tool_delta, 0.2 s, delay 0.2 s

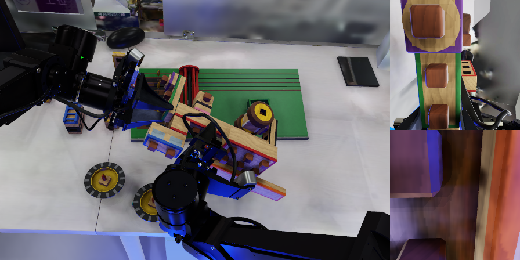R 44 514 355, 26 6 96, -34 94 3, 31. L -35 485 376, 94 34 -5, 34 -94 -3, 31. Camera 701, 4 82 57, 100 -4 0

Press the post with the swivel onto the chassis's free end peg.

R500500500500500500469 L500500500500500500518
